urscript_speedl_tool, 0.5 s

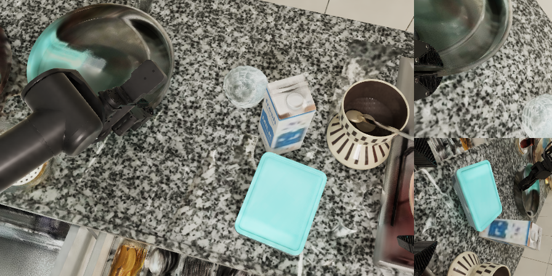R 291 911 174, -54 57 61, 75 1 66, 100. L -138 1018 520, 24 84 48, 62 24 -74, 6. Camera 1062, 0 91 40, 100 0 0

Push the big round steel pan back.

speedl(in_tool([0.000, 0.000, 0.000, 0.00, 0.00, 0.00]), a=5) # right
rq_move(13) # right
speedl(in_tool([-0.010, -0.039, 0.013, 0.00, 0.00, 0.00]), a=5) # left
rq_move(255) # left
